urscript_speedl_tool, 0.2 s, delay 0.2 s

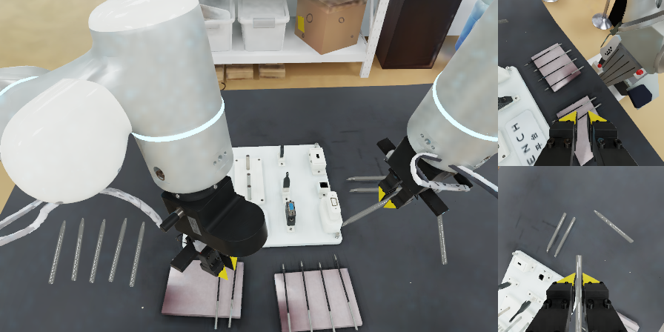R 230 485 347, -4 98 20, 47 20 -86, 8. L -43 487 227, 16 97 -18, -55 -6 -83, 14. Camera 592, -1 75 66, 100 1 0

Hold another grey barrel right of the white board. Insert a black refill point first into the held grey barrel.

speedl(in_tool([0.117, -0.035, 0.177, -0.30, 0.02, 0.71]), a=5) # right
rq_move(255) # right
speedl(in_tool([0.005, 0.052, 0.083, -0.08, -0.40, 1.71]), a=5) # left
rq_move(212) # left
